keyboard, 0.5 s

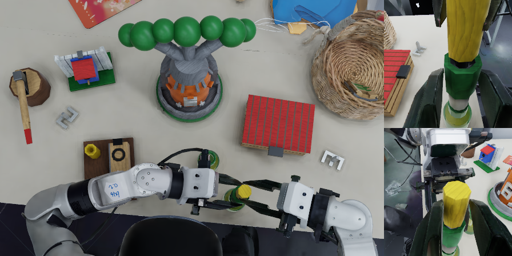R 93 726 65, -92 27 28, 29 0 96, 23. L 83 774 67, 96 27 -11, -11 0 -99, 30. Camera 917, 0 97 24, 100 0 0

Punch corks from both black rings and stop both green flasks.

R> d1 r107 w2 x15 L> r12 x13
